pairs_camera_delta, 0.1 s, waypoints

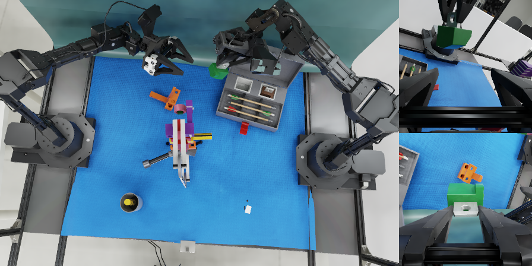R 70 -192 785, -48 39 79, -85 3 -53, 30. L -42 -195 816, 89 45 -8, -38 62 -69, 66. Camera 1047, 1 -25 -97

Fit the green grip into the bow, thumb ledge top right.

R: position x=-37 y=+10 z=-34 rotation rx=-2.1 ry=-12.4 rz=-5.9 grip=-29 | L: position x=-18 y=+2 z=-32 rotation rx=-10.6 ry=+0.9 rz=+7.2 grip=+1
